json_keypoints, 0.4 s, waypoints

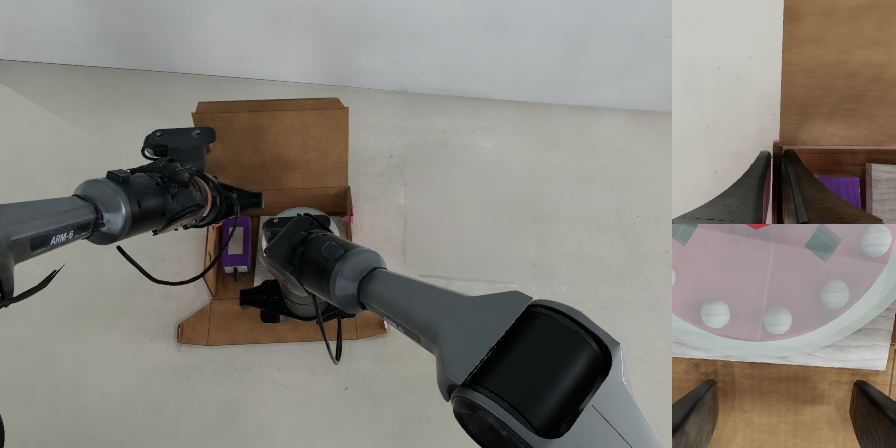R 296 39 21, 13 0 -99, 13 -99 2, 69. L 424 195 64, 51 7 -86, 13 -99 0, 5. Camera 21 -21 713, 51 5 -86, 9 -100 0
{"right": {"points": [280.6, 38.7, 140.1, 290.2, 82.8, 20.4, 302.1, -5.1, 21.8]}, "left": {"points": [362.8, 186.7, 166.6, 425.4, 182.8, 63.6, 422.1, 207.6, 63.6]}}

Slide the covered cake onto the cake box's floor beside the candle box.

{"right": {"points": [285.5, 40.0, 139.3, 294.6, 84.3, 19.5, 306.9, -4.4, 21.1]}, "left": {"points": [362.7, 186.9, 166.8, 425.0, 185.6, 63.7, 422.3, 205.4, 63.7]}}
